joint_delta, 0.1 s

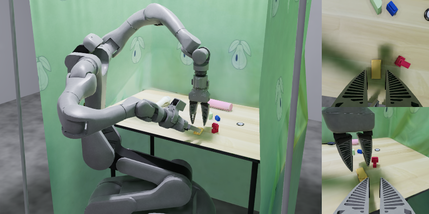R joints -85 -81 -11 -143 79 -31 -9, 482 -47 55, 59 63 -50, 73 -69 0, 28. L joints -50 6 142 -92 109 -26 53, 494 48 55, 0 0 -100, 96 -28 0, 51. Camera 498 -1701 768, -10 93 -34, 99 11 0

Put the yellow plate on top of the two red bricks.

R499500501500499499500502 L508499501498499499487501
